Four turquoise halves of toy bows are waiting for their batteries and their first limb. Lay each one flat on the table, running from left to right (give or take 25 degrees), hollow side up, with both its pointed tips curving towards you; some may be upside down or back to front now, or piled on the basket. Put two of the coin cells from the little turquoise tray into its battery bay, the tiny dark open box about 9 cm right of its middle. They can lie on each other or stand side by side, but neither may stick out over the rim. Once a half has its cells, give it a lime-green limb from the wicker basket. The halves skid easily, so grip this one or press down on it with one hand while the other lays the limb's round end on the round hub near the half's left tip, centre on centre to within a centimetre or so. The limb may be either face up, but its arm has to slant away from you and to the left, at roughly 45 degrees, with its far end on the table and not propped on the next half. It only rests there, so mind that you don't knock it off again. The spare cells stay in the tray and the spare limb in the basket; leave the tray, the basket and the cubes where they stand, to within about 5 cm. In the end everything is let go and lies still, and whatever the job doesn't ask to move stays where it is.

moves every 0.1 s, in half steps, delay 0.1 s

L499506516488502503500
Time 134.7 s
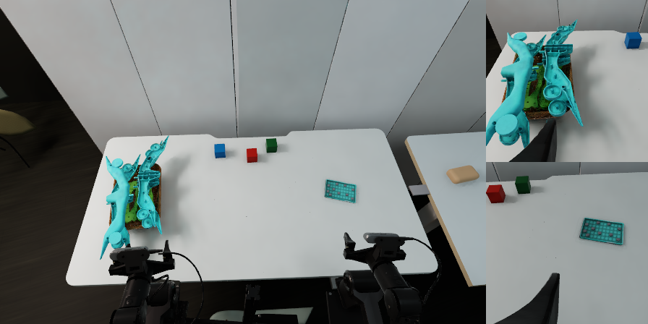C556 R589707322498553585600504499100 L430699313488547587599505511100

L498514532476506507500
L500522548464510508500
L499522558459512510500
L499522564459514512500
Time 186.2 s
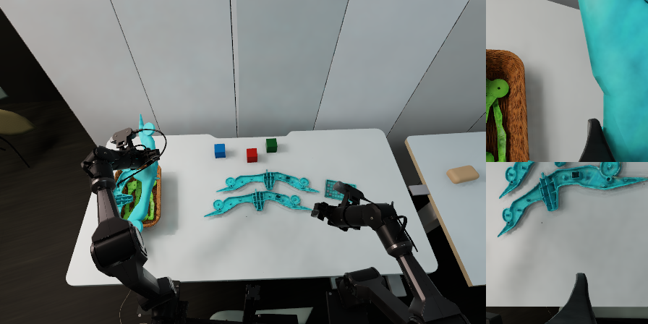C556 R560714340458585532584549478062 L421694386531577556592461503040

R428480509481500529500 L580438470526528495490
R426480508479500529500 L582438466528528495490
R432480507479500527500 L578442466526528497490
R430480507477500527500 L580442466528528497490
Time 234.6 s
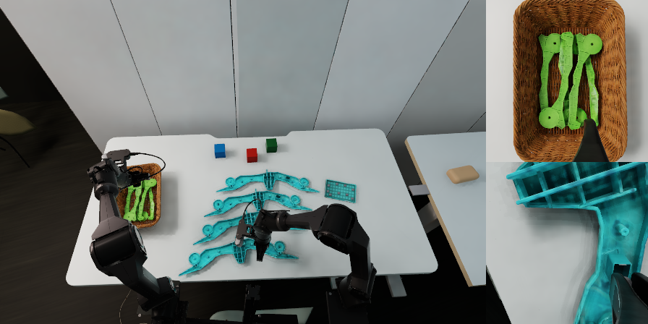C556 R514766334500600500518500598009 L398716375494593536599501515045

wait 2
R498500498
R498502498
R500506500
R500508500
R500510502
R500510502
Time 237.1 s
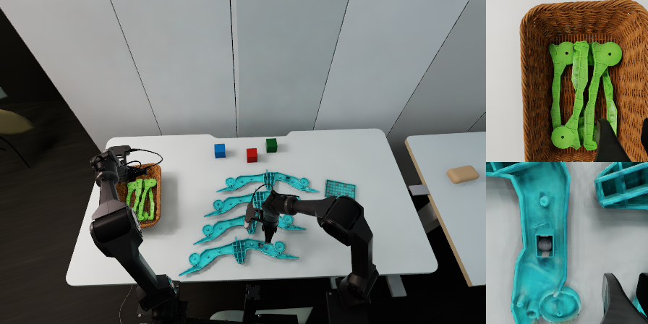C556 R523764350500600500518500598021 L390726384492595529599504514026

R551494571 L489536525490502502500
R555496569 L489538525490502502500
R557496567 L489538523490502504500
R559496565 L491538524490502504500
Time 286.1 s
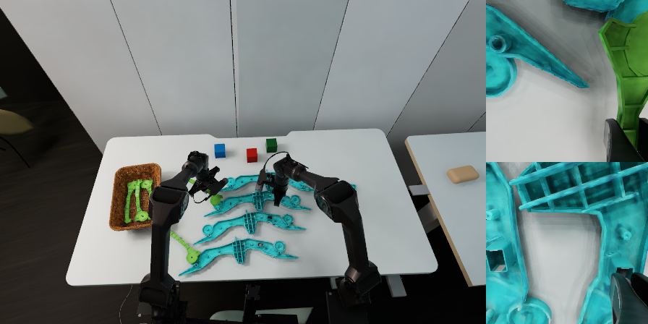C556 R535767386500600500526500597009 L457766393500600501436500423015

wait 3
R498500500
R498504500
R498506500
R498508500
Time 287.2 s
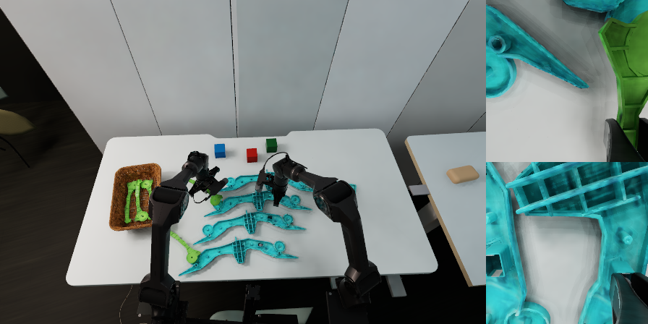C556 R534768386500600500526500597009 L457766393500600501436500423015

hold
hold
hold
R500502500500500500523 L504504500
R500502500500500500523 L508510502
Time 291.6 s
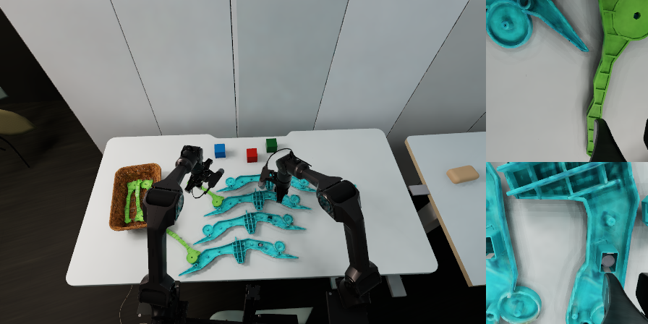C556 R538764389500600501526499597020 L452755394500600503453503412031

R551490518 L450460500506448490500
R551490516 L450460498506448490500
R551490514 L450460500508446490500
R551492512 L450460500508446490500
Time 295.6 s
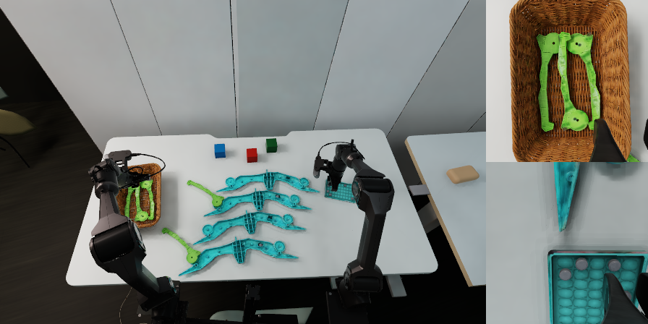C556 R593766402501600501524499597020 L397719376495594535599501514031

R500498496 L496490502
L498494502
hold
hold
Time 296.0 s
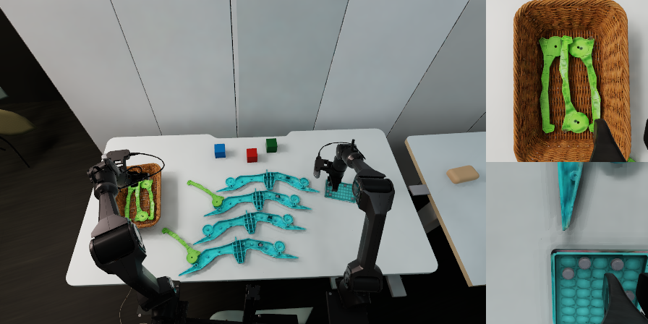C556 R593766401500600500524500597020 L396718376494593537599500515031

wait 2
R502510502
R504518502
R504522502
R504524502502498498500
R502524502
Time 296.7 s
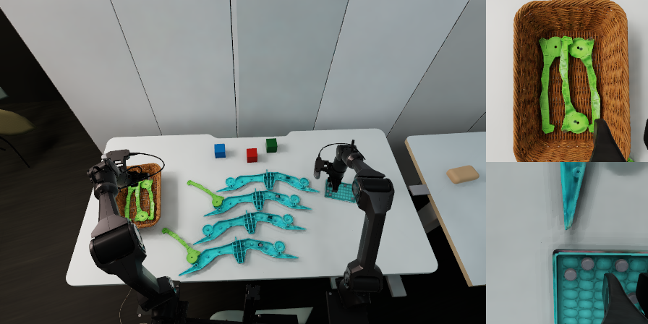C556 R593767401500600499524501597020 L396718376494593537599500515031

R502524502
R502526496
R502528494
R502522494
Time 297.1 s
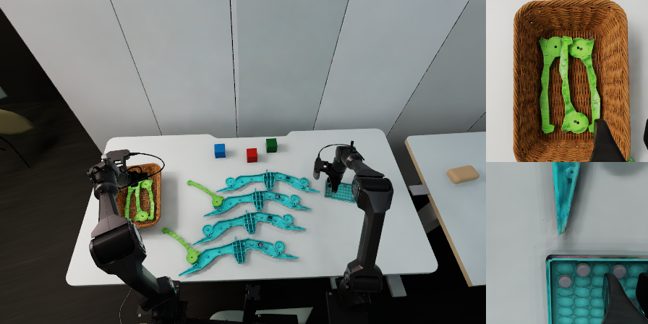C556 R593770402500600500524500597020 L396718376494593537599500515031

R502516496
R502512496
R502510496
R502510496
R502510496
R502508496
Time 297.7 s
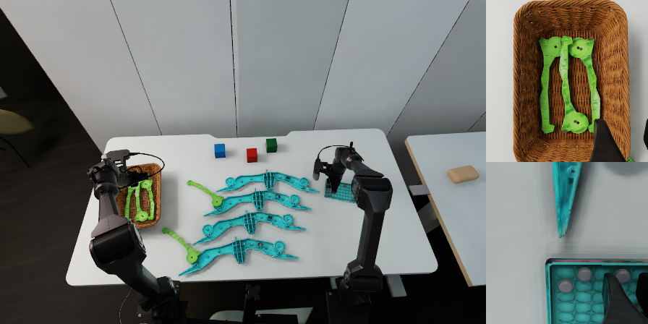C556 R593771402500600500524500597020 L396718376494593537599500515031

R502506496
R502504498
R502502498
hold
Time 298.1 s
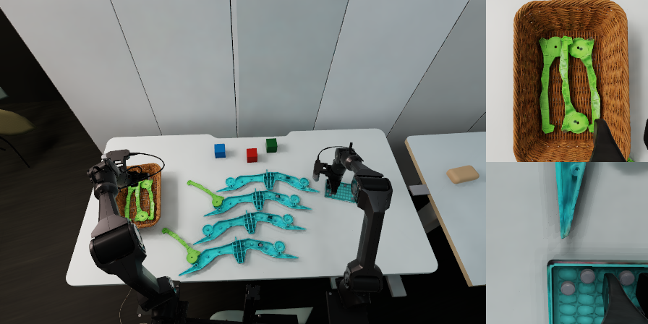C556 R594772401500600500524500597020 L396718376494593537599500515031

hold
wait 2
R500498500500500500480
R500498500500500500480
R500498500500500500492
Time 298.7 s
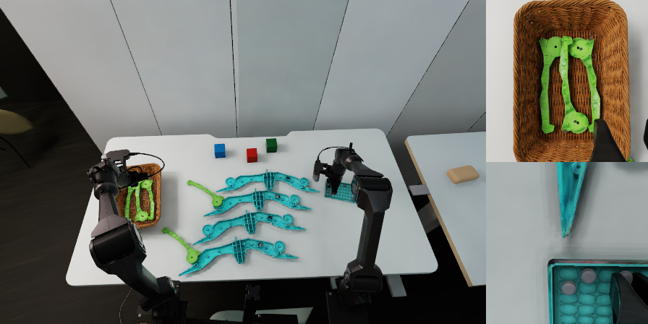C556 R594772401501600500524500597008 L396718376494593537599500515031

R500498500500500500492
R500498500500500500492
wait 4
R500480500
R498462500
R474450507502502502492
R447442513502504504492
R447454515504504504492
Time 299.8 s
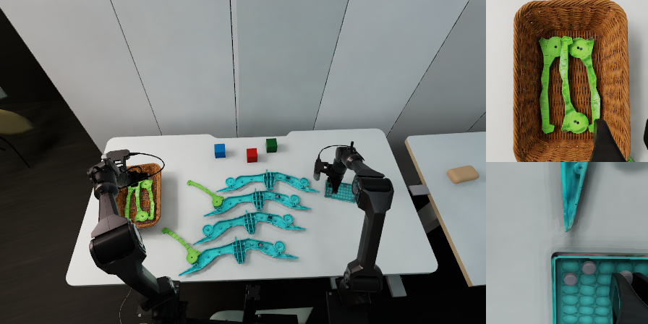C556 R593769401501600499524500597009 L396718376494593537599500515031

R429464519504506504492
R419474522504508504492
R409478524502510506492
R403484523502508506492
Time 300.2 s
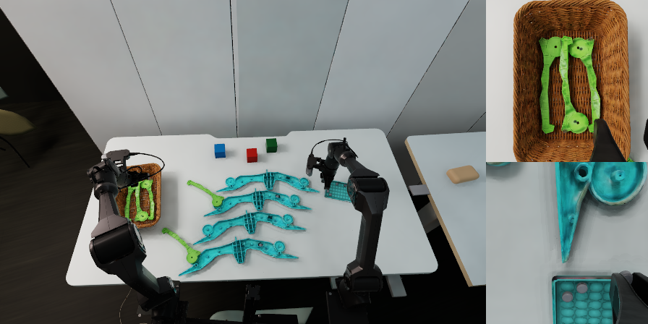C556 R584764404500600501525499597009 L396718376494593537599500515031

R401490519500508508492
R403492517500508506492
R403492517498510506492
R407492516498510506492
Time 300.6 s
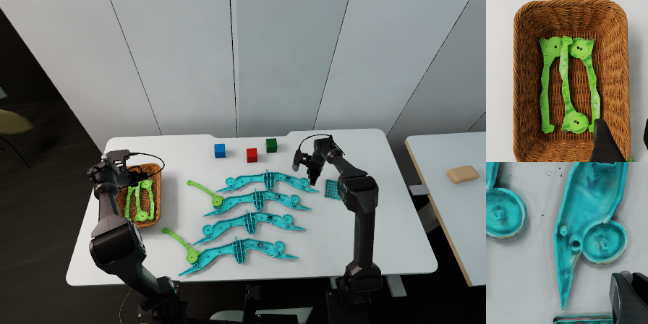C556 R570762407498600503527498596009 L396718376494593537599500515031

R417492512498508506492
R440494507500506506492
R450498506500506506492
R456504506500506504492
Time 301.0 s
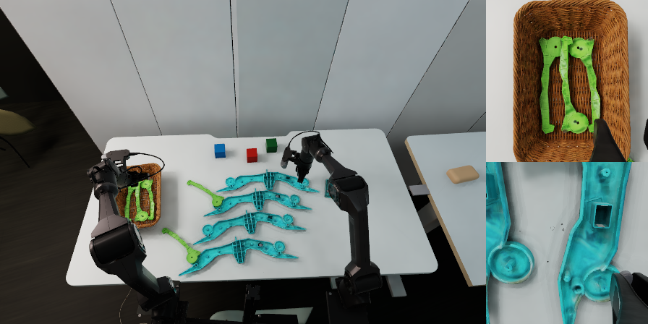C556 R559761410497600503530498595009 L396718376494593537599500515031

R456506506498506504492
R458506504
R468502502
R476504501
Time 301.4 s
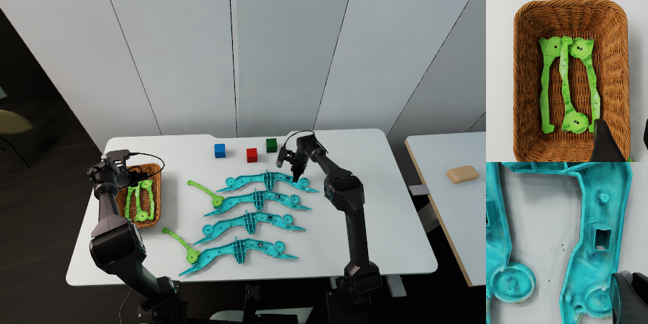C556 R555763411496600503532499595009 L396718376494593537599500515031

R478508501
R478512501
R476514503
R478512503
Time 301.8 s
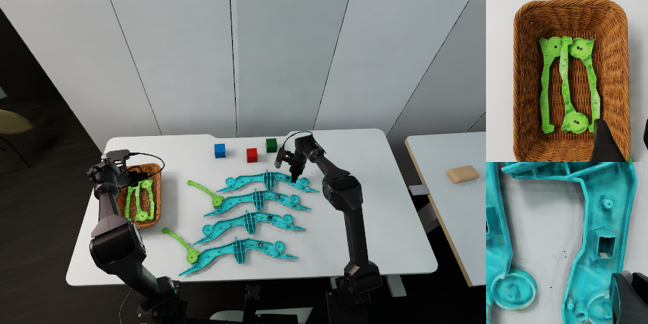C556 R554765411497600501532500595009 L396718376494593537599500515031

R480506503
R482500503
R482498505
R482498505
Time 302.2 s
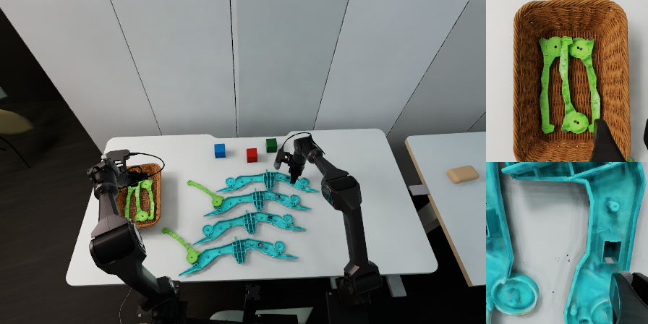C556 R553766410497600500532501595009 L396718376494593537599500515031

R482496503
R482496503
R486498503
R490498504
hold
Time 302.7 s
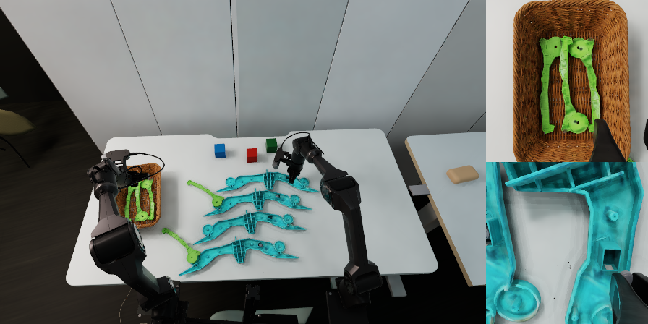C556 R551766411496600501532500595009 L396718376494593537599500515031

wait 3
R492492494
R487486487
R489486487
R494488490
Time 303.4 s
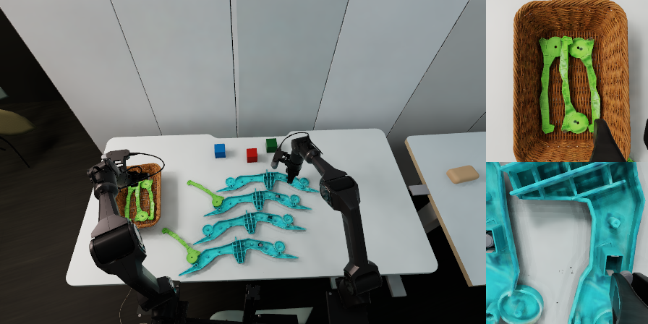C556 R550765410495600501533500594009 L396718376494593537599500515031

R498496494
R500504494
R500510494
R500508494
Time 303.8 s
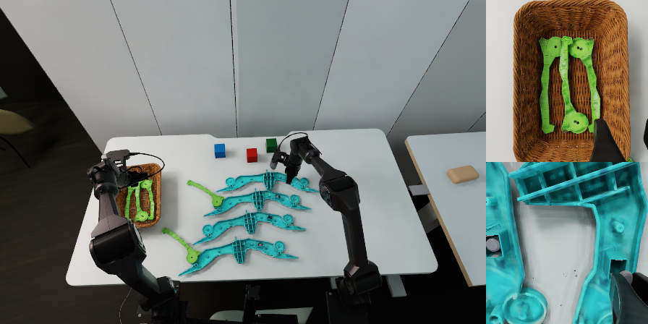C556 R549765410495600502533500594009 L396718376494593537599500515031

R500504494
R502502494
R502502494
R504502494
R502502494
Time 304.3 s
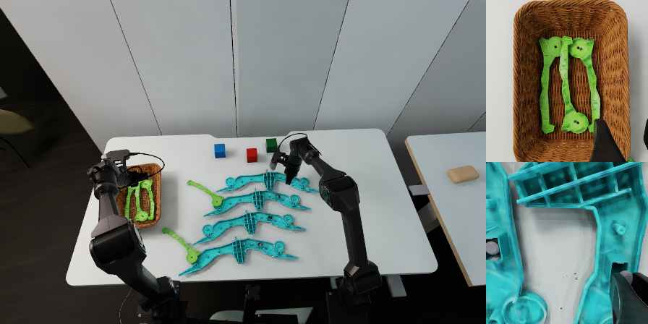C556 R548766410495600502533500594009 L396718376494593537599500515031

R502500496
hold
R502496502
R500496502
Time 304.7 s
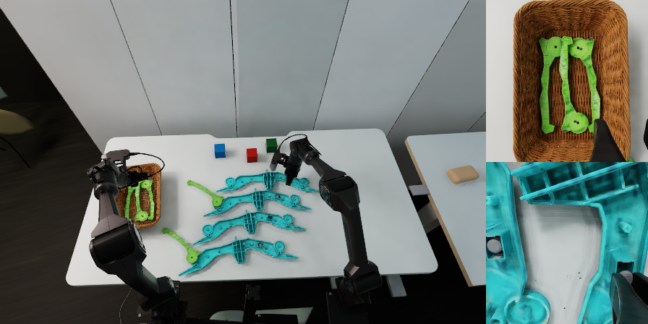C556 R549767409495600501533501594009 L396718376494593537599500515031

R500496502
R500496502
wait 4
R500502502
R500506502
R500506502
R500508502
R500510504
R500512504
R500512502
R500512502
R500512502
R500512502
R500512502
R500510502
R500506502
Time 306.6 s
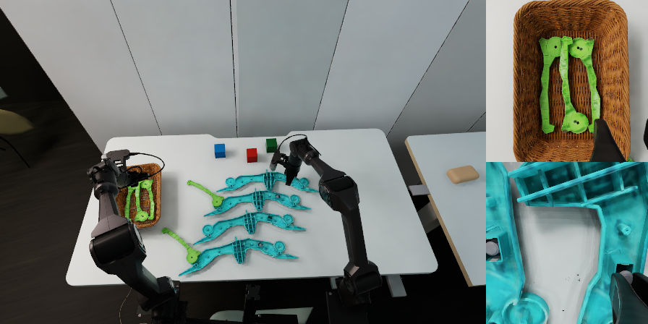C556 R548767409495600501533500594009 L396718376494593537599500515031

hold
hold
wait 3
R500500500500500500514 L496508502498500498500
R500500500500500500514 L492518502
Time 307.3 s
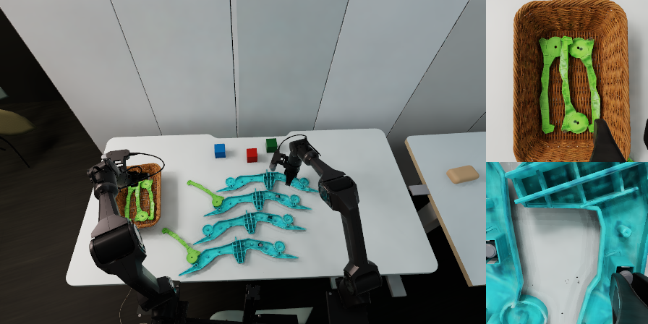C556 R548768409495600501533500594009 L396718376494593537599500515031

R502480500500500500510 L488524503496498498500
R504460498500502500500 L486532507494498498500
R526458499500518500500 L484544509492496498500
R548462500498534500500 L479550511492496498500
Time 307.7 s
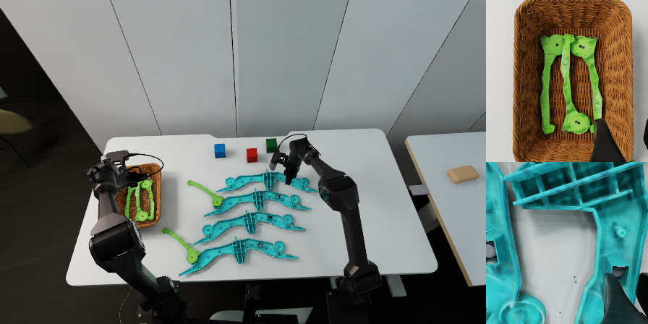C556 R548767410495600502533500594021 L395720376494593536599499517031

R562476499498544500500 L473554513492496498500
R574492496494550500500 L471556513492494498500
R576500492494550500500 L469558513492494498500
R572500491494550500500 L469558515494494500500
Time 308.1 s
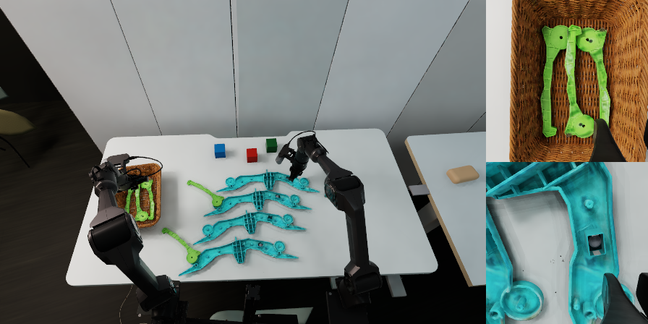C556 R555763411495600503551500586021 L393728377496595532598498519031

R570498493496550500500 L469558515492494500500
R570496495498550500500 L469560515492494500500
R570498493498550500500 L469558513492496500500
R570498491498550500500 L470556509494496500500
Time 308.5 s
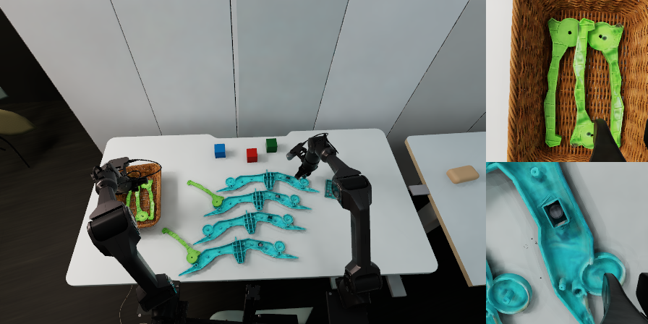C556 R567764410496600501574502567021 L389739380496596527597497523031

R569498489498550498500 L474552507494496500500
R569498489498550498500 L478548507
R569498487500550498500 L482546505496498500500
R569498485500550500500 L484544505
